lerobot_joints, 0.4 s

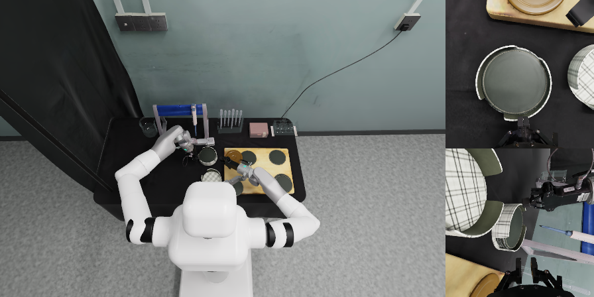R joints 22 42 -47 -97 -50 -13 14, 468 -37 92, 56 74 -38, 22 31 92, 15. L joints -70 28 83 -67 -15 42 -58, 501 112 43, 6 -27 -96, -98 -21 0, 0. Camera -153 -29 1329, 49 -1 -87, 2 -100 2
{"right_j1.pos": 21.6, "right_j2.pos": 42.5, "right_j3.pos": -46.9, "right_j4.pos": -96.6, "right_j5.pos": -49.5, "right_j6.pos": -12.7, "right_j7.pos": 13.5, "right_grip.pos": 21, "left_j1.pos": -69.9, "left_j2.pos": 28.2, "left_j3.pos": 83.1, "left_j4.pos": -66.8, "left_j5.pos": -15.1, "left_j6.pos": 42.1, "left_j7.pos": -58.0, "left_grip.pos": 0}

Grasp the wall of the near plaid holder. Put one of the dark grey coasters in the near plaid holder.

{"right_j1.pos": -8.9, "right_j2.pos": 50.6, "right_j3.pos": -47.8, "right_j4.pos": -123.1, "right_j5.pos": -60.1, "right_j6.pos": 29.0, "right_j7.pos": 8.9, "right_grip.pos": 28, "left_j1.pos": -71.4, "left_j2.pos": 30.9, "left_j3.pos": 83.3, "left_j4.pos": -72.9, "left_j5.pos": -15.0, "left_j6.pos": 44.8, "left_j7.pos": -59.4, "left_grip.pos": 0}
